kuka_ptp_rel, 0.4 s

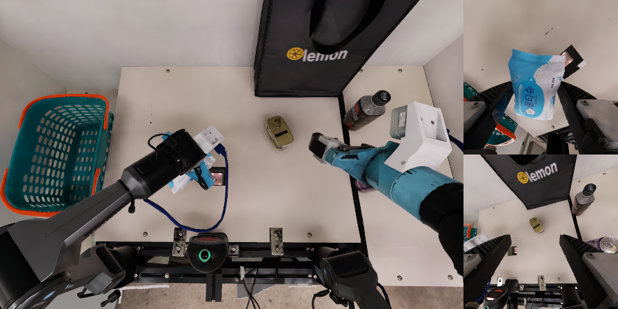R joints 11 54 -70 0 71 24, 245 -231 434, 62 13 -78, -11 -96 -25, 92. L joints -46 97 -71 13 68 -3, 260 96 229, 16 13 -98, -71 -67 -21, 79. Camera 111 -25 834, 28 1 -96, 0 -100 -1

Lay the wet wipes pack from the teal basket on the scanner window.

R: PTP_REL {A1 1.12, A2 1.56, A3 -0.51, A4 0.04, A5 0.01, A6 2.96}
L: PTP_REL {A1 -4.44, A2 6.24, A3 -4.21, A4 -0.28, A5 -0.84, A6 -2.75}
L: GRIP(56.9)
